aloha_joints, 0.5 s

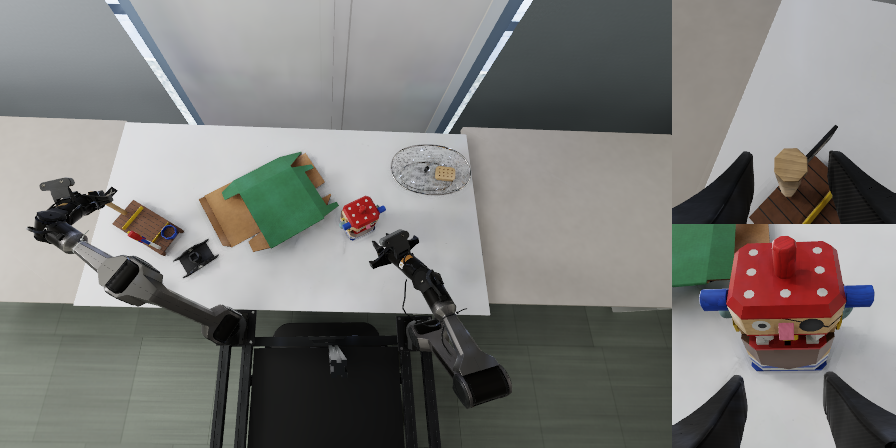R joints 19 62 -28 46 18 -52, 268 -164 173, 64 41 -65, 52 -85 -2, 45. L joints 59 131 -122 -36 57 54, 371 750 194, 67 20 -71, 28 -96 -1, 45. Camera 0 0 1108, 32 -2 -95, 3 -100 3
[1.026, 2.289, -2.128, -0.632, 0.995, 0.945, 0.45, 0.334, 1.080, -0.488, 0.805, 0.308, -0.913, 0.45]

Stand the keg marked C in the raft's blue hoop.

[1.027, 2.284, -2.120, -0.656, 0.998, 0.959, 0.46, 0.334, 1.080, -0.488, 0.805, 0.308, -0.913, 0.45]
